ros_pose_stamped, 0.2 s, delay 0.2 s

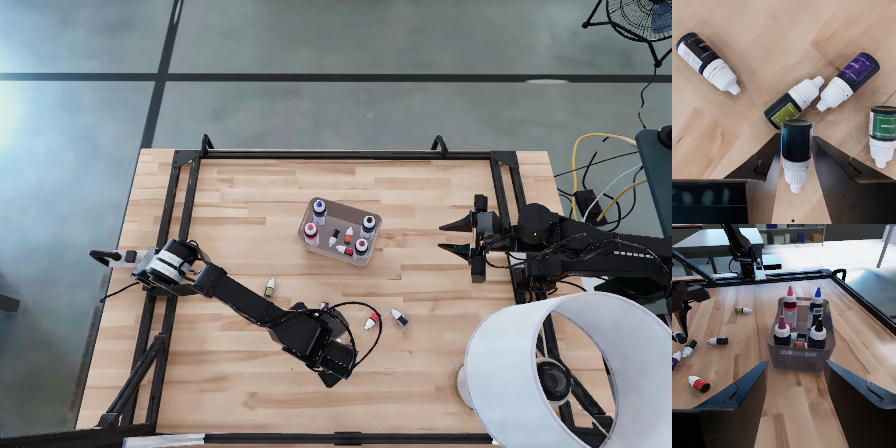R 45 -210 189, 17 93 -34, 98 -18 0, 37. L -166 65 38, 10 -14 -98, -80 -59 0, 20. Camera -293 31 1006, 41 0 -91, 0 -100 0
right_pose: {position: {x: 0.0451, y: -0.2103, z: 0.1890}, orientation: {x: -0.628, y: -0.524, z: -0.441, w: 0.370}}
right_gripper: {position: 0.0373}
left_pose: {position: {x: -0.1657, y: 0.0649, z: 0.0378}, orientation: {x: 0.889, y: -0.449, z: 0.078, w: 0.040}}
left_gripper: {position: 0.0202}

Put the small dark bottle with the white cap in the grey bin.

right_pose: {position: {x: 0.0450, y: -0.2103, z: 0.1892}, orientation: {x: -0.628, y: -0.523, z: -0.441, w: 0.370}}
right_gripper: {position: 0.0376}
left_pose: {position: {x: -0.0746, y: 0.0490, z: 0.0759}, orientation: {x: 0.817, y: -0.570, z: 0.072, w: 0.053}}
left_gripper: {position: 0.0062}
